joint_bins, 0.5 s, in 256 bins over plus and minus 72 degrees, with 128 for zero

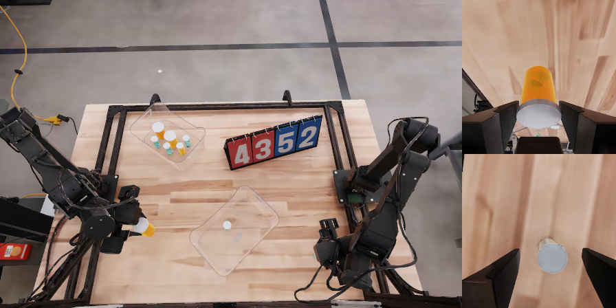R joints 64 87 49 -43 14 53, -229 -301 65, -4 29 -96, 99 16 1, 57. L joints -45 63 46 -47 -15 -36, -149 250 142, -12 -48 -87, 99 -12 -7, 45. Camera -311 -26 931, 45 0 -90, -2 -100 -1

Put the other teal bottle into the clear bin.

128 128 126 132 128 128 0 160 164 161 142 143 162 0
